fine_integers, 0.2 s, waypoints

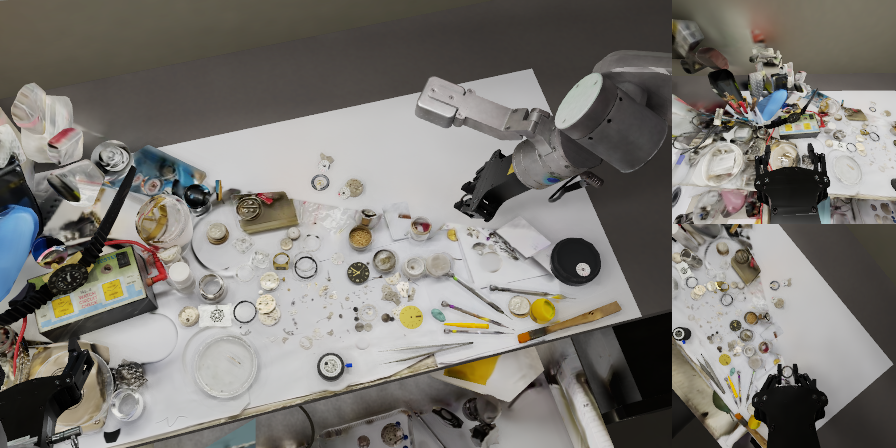R 456 -213 75, 30 23 -93, 63 -78 0, 21. L 460 311 159, 81 -10 -58, -14 -99 -2, 70. Camera 194 105 847, 36 -18 -92, -45 -90 0
45606,-21301,7531,-27978,-9875,-5516,2050,45992,31146,15947,27512,-2070,14155,7000

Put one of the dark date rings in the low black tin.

40395,-25443,7270,-28273,-9407,-5262,0,45992,31147,15946,27524,-2069,14169,7000
